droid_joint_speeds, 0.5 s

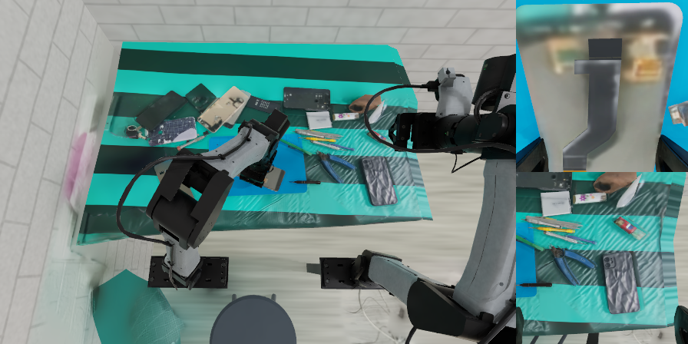R joints -12 77 97 -84 -6 -11, 276 -269 309, 44 2 -90, 1 -100 -2, 98. L joints -33 111 70 -48 0 -101, 284 45 16, 0 0 -100, 93 -38 0, 69. Camera 29 49 824, 30 0 -95, 1 -100 1

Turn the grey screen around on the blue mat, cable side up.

[0.00, 0.00, 0.00, 0.00, 0.00, 0.00, 0.00, 0.03, -0.20, 0.15, -0.36, -0.01, 0.17, 0.40]
